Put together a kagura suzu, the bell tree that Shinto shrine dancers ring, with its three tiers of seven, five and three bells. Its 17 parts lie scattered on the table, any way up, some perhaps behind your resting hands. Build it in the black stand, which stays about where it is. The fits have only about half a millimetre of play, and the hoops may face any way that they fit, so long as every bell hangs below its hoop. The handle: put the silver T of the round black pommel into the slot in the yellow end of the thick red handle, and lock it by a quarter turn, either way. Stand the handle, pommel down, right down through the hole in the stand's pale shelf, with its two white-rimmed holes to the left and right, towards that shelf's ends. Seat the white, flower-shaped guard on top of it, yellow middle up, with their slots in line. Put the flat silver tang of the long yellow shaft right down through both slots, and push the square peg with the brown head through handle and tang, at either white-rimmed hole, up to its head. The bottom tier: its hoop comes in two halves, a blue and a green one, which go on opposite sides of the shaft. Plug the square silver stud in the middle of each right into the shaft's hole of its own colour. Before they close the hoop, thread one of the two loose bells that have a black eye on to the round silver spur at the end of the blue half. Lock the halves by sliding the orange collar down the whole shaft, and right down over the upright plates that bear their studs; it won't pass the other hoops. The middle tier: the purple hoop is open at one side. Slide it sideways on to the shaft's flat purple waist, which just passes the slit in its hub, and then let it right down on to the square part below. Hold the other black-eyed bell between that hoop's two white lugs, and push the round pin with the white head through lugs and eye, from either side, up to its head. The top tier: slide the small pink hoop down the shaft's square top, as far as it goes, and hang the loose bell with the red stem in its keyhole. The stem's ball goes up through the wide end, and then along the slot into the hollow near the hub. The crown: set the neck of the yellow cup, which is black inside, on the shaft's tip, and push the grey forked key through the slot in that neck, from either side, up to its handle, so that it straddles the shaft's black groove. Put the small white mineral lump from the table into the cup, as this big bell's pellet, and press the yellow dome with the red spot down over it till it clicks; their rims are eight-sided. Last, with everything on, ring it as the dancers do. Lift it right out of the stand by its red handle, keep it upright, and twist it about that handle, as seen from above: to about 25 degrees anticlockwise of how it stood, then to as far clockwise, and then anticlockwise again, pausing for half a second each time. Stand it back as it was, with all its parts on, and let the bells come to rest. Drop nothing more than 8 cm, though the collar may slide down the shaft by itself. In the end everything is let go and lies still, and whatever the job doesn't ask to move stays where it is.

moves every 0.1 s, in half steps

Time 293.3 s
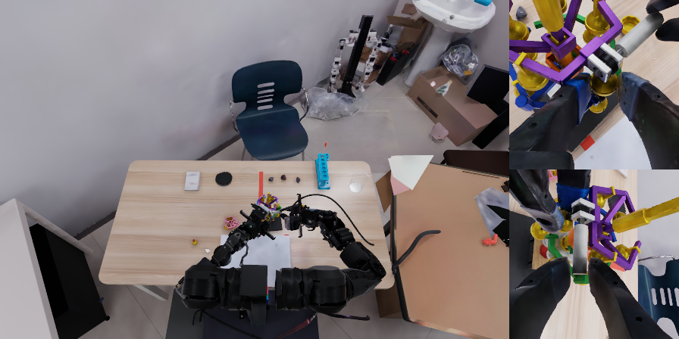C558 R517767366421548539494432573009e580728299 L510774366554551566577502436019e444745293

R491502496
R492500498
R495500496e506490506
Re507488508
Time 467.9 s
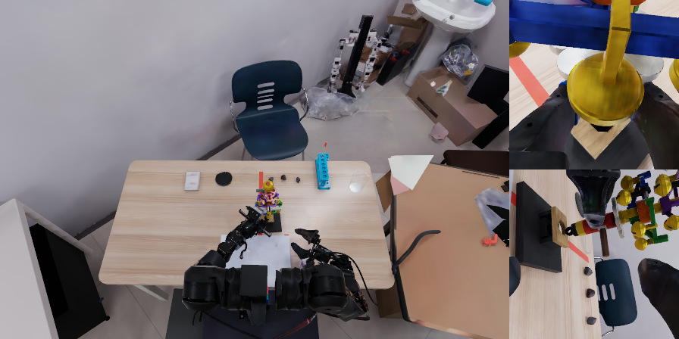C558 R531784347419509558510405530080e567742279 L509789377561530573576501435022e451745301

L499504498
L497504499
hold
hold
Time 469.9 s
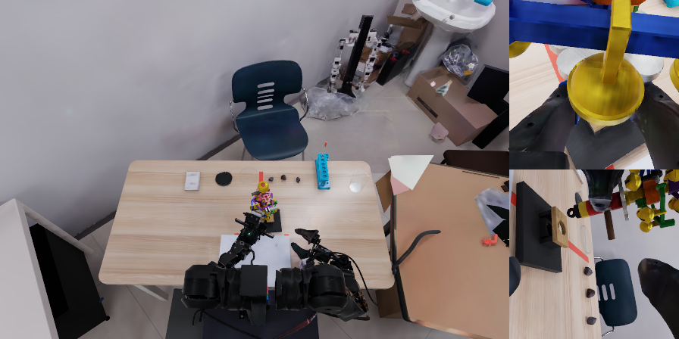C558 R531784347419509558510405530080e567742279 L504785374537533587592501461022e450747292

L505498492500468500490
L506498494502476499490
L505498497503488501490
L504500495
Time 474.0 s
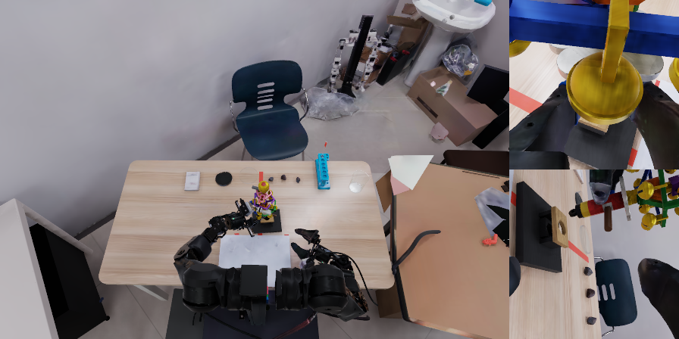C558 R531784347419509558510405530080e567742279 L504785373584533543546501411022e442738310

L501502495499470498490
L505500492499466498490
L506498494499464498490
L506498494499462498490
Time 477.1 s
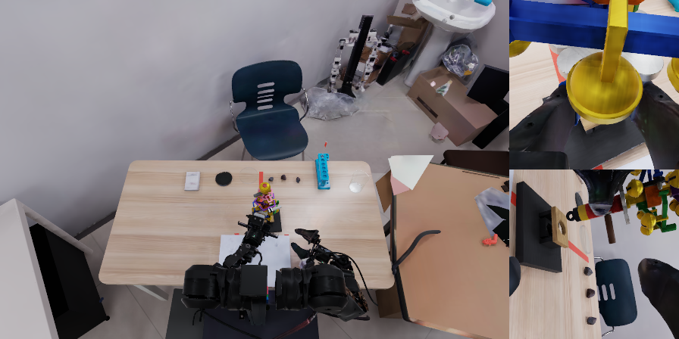C558 R531784347419509558510405530080e567742279 L506785373532533589594500466022e452748292

L509494511502536499490
L504500514500536500490
L503502512500536500490
L504500511500534500490
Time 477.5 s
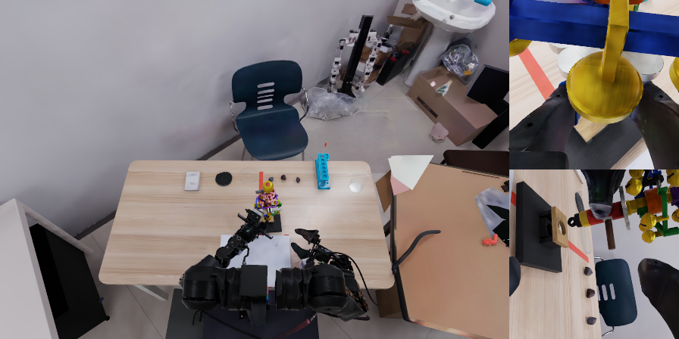C558 R531784347419509558510405530080e567742279 L508785374557533575579501439022e446745298

L500500512500520500490
L496500512501508497490
L499506505
L499512503
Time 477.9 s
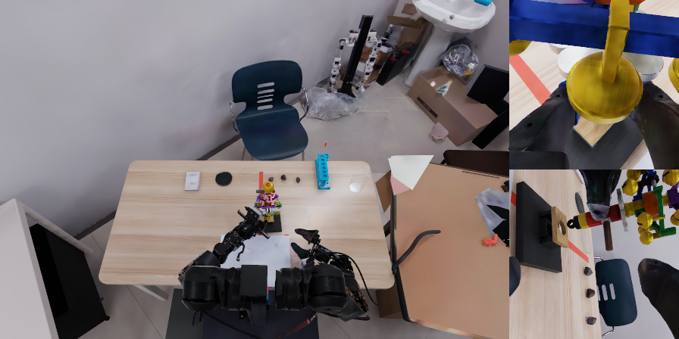C558 R531784347419509558510405530080e567742279 L508787374562533571575502434022e446744300

L502512503
L500504504
L500498507
L500494507
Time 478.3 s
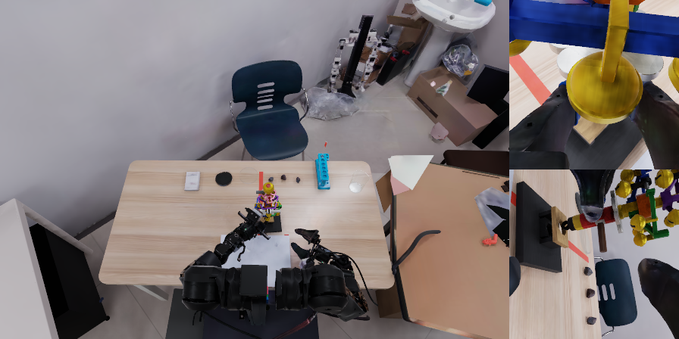C558 R531784347419509558510405530080e567742279 L508788374562533571575501434022e447744301

L500494507
L499496505
L499494505
L499496503
L499498503
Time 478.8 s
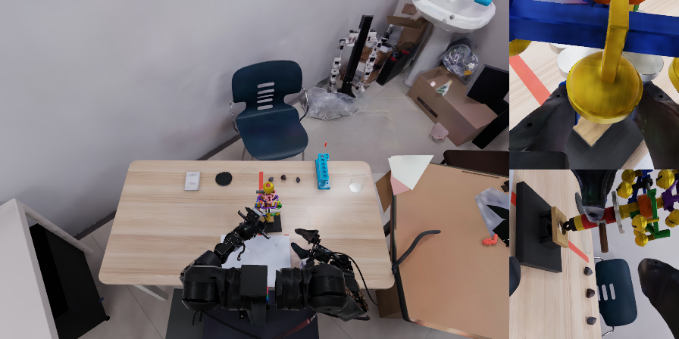C558 R531784347419509558510405530080e567742279 L508788375563532571575501434022e447744301

hold
hold
hold
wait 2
L499508498501502502490
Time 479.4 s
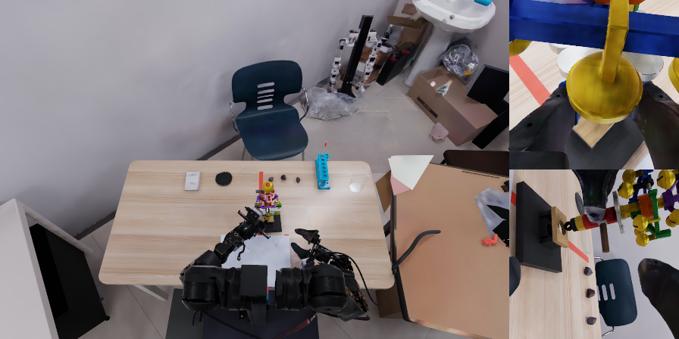C558 R531784347419509558510405530080e567742279 L508788375563532571575501434022e447744301

L499514498
L499520498
L501518497499500503490
L502516499
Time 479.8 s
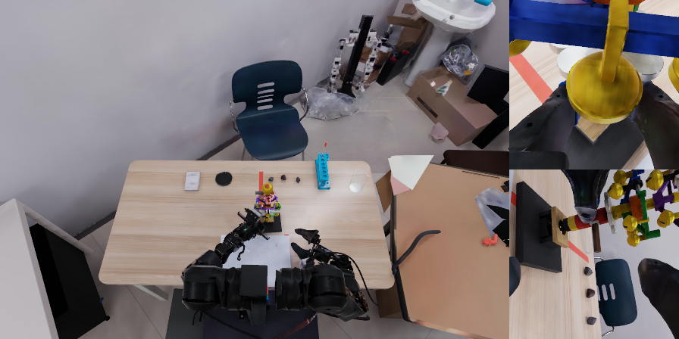C558 R531784347419509558510405530080e567742279 L508791375562533571575501434022e448744302

L502516499
L501512502
L502510499
L502508499
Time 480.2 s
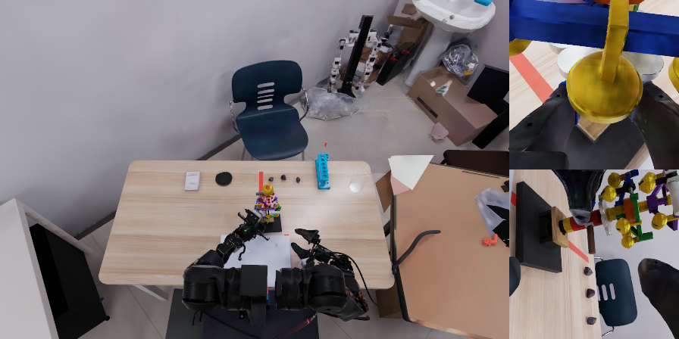C558 R531784347419509558510405530080e567742279 L508793375562532571575501434022e449744302

L502510499
L502514499
L502508499
L502504499
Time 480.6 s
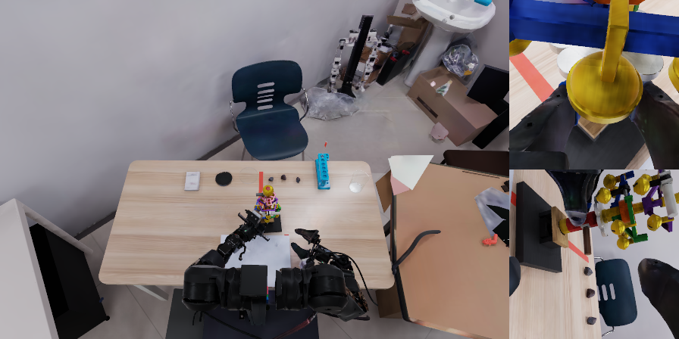C558 R531784347419509558510405530080e567742279 L508794375562533571575501434022e450744303

hold
hold
hold
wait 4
L500506500
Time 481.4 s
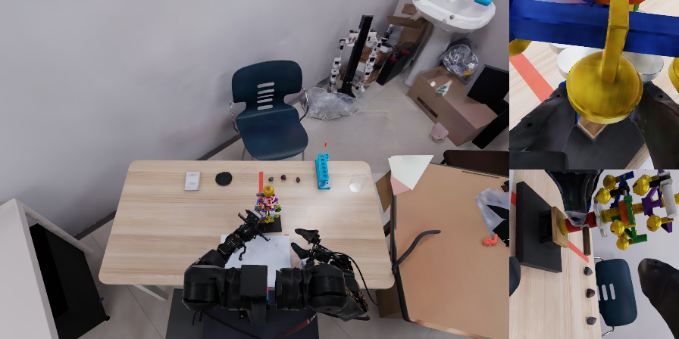C558 R531784347419509558510405530080e567742279 L508795375562533571575502433022e451744303

L499510498499502503490
L499512498
L499516498
L499516498
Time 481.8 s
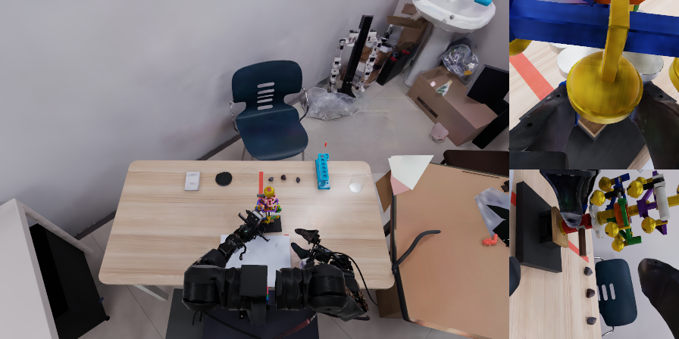C558 R531784347419509558510405530080e567742279 L508797375563533570574503433022e452744304

L499516498
L499516498
L499516498
L497510499
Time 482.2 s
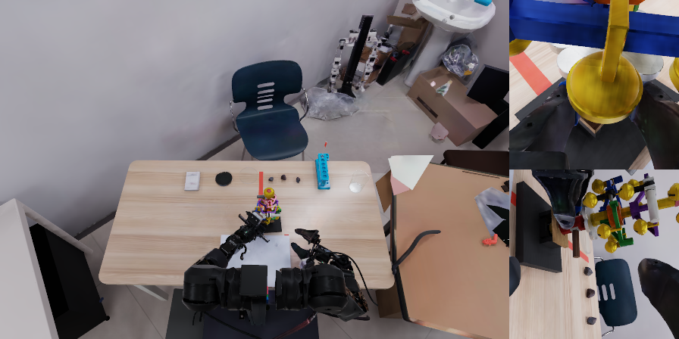C558 R531784347419509558510405530080e567742279 L508799375563533570574503433022e454745305

L499504498
L499504498
L499504498
L499504498
L499504498
L499504498
L499504498
L499504498
L499504498
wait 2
L499504498
L499502498498500501514
L498500501
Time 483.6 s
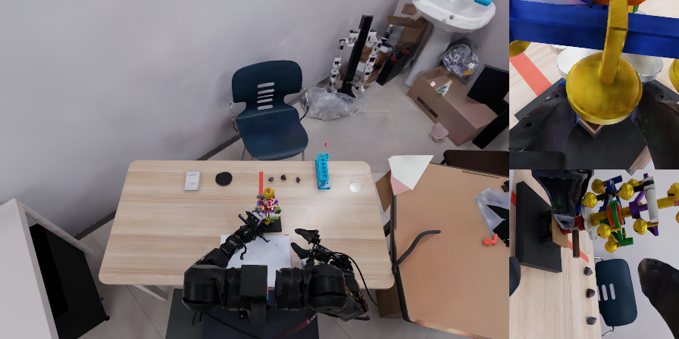C558 R531784347419509558510405530080e567742279 L508798375563532570574502433028e454745305

L500502500500500500519
L495506496498500501509
L494510494497500502505
L491512493
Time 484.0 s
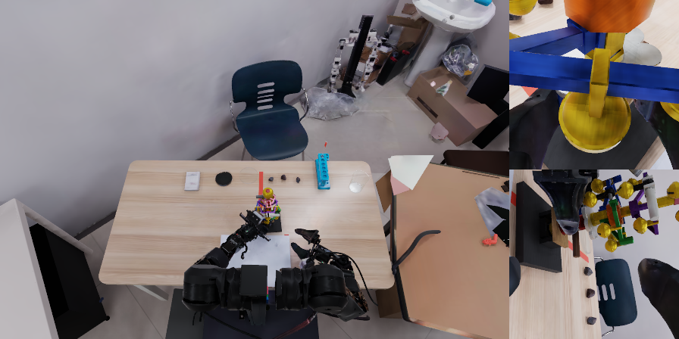C558 R531784347419509558510405530080e567742279 L509797376564531571574502432042e455744305

L494510494
L495508496
L496504498
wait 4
L485496479
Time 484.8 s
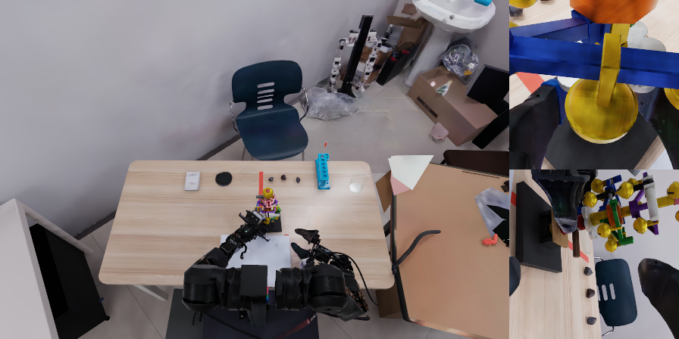C558 R531784347419509558510405530080e567742279 L508798375564532570574502432042e453744304

L468492458
L455486452
L460478456
L462454464513498495538
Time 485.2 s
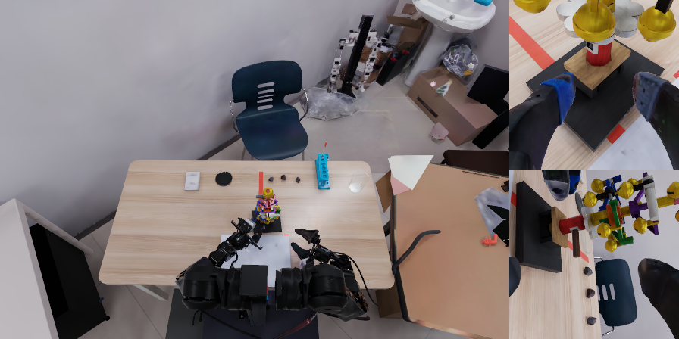C558 R531784347419509558510405530080e567742279 L500795366563532570574502432049e442743296

L462438464525500492538
L461426465533500489525
L459422466537500487506
L461422465537500487500
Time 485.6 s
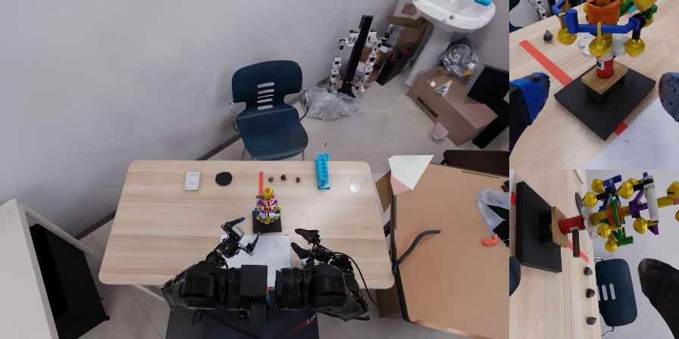C558 R531784347419509558510405530080e567742279 L492782359565511575575511434080e433740288

L459424466537500487500
L459424466537502487500
L460426468538500489500
L460426468538500489500
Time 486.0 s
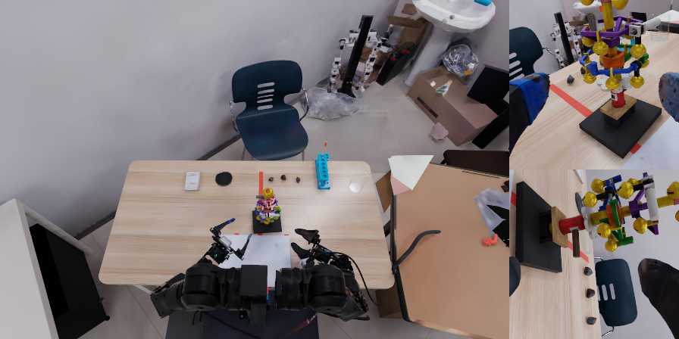C558 R531784347419509558510405530080e567742279 L483767353565486575576520438080e427735283

L462426467538500489500
L477454481524500493500e493492481
L493484492508500498500e503500489
L502496499
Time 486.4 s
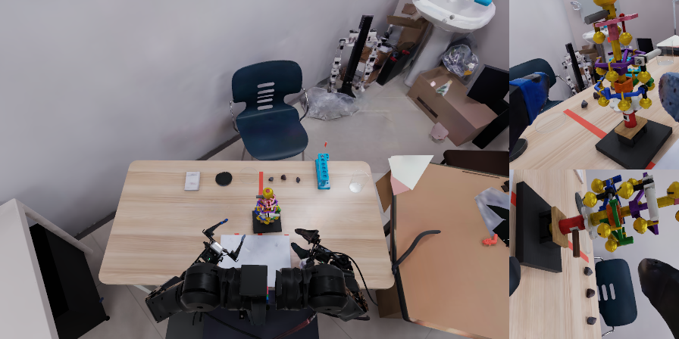C558 R531784347419509558510405530080e567742279 L479760350564474572577525441080e426733280

L503496498
L502496499
hold
hold
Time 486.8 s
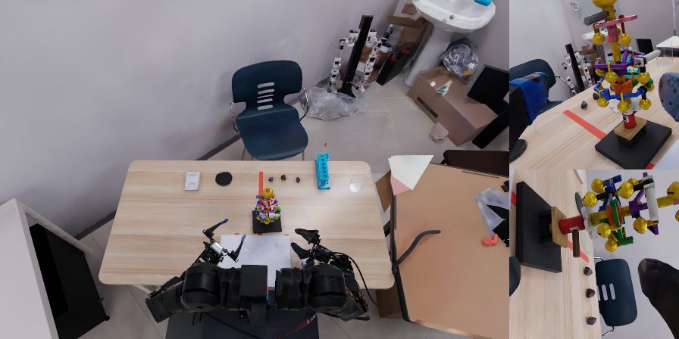C558 R531784347419509558510405530080e567742279 L479760350564474572577525441080e426733280

hold
hold
hold
hold
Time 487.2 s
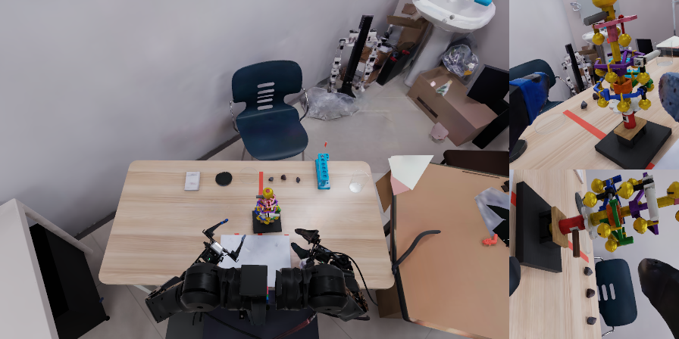C558 R531784347419509558510405530080e567742279 L479760350564474572577525441080e426733280

hold
hold
hold
hold
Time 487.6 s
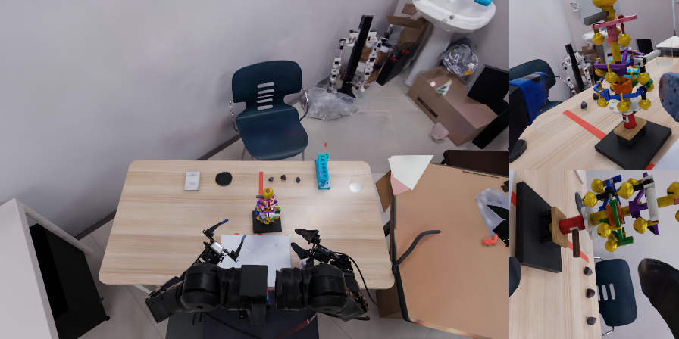C558 R531784347419509558510405530080e567742279 L479760350564474572577525441080e426733280

hold
hold
hold
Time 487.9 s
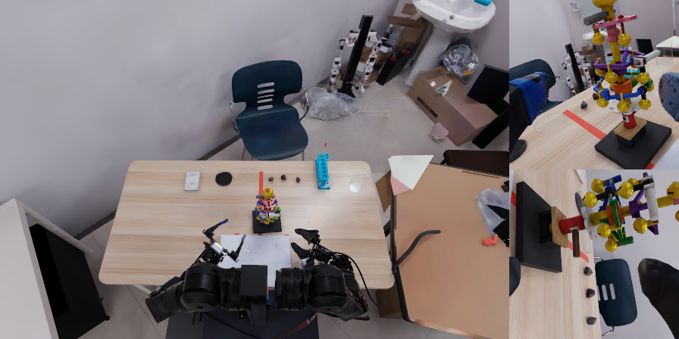C558 R531784347419509558510405530080e567742279 L479760350564474572577525441080e426733280

hold
hold
hold
hold
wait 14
done
